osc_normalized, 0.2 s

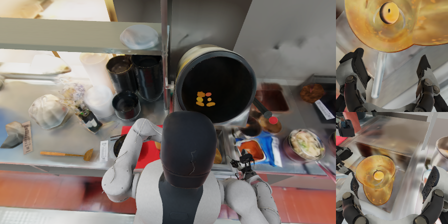R 280 -365 298, 91 39 -14, 39 -92 0, 110. L 339 -156 168, 35 -30 -89, -66 -75 -1, 81. Camera -116 37 1331, 54 3 -84, 7 -100 1

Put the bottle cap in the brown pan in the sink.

done
